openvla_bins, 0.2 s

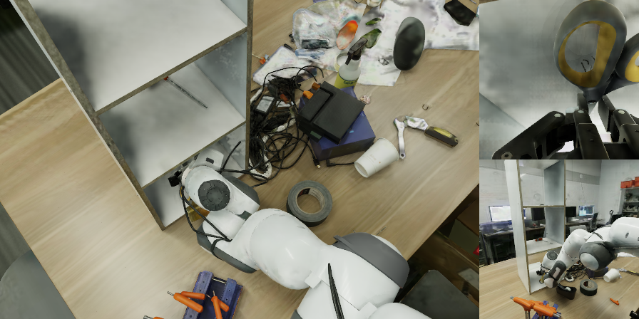R -156 28 1175, -30 -14 94, -90 38 -22, 19. Camera 1115, -1 -45 -89

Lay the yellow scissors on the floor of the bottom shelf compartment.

128 128 128 128 128 128 1
